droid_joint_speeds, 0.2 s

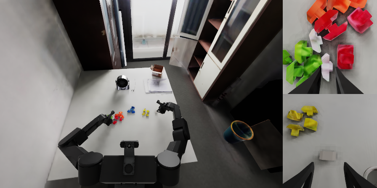R joints -50 28 27 -44 -35 63 50, 583 -252 66, 30 50 -81, 86 -51 0, 49. L joints 41 -47 -59 88 58 -5 -61, 464 242 24, 27 -22 -94, -64 -77 0, 23. Camera -98 -53 1158, 63 -1 -77, -1 -100 1

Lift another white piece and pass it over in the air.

[0.00, 0.00, 0.00, 0.00, 0.00, 0.00, 0.00, 0.50, 0.00, -0.01, 0.00, 0.00, 0.00, 0.00, 0.01, 0.76]
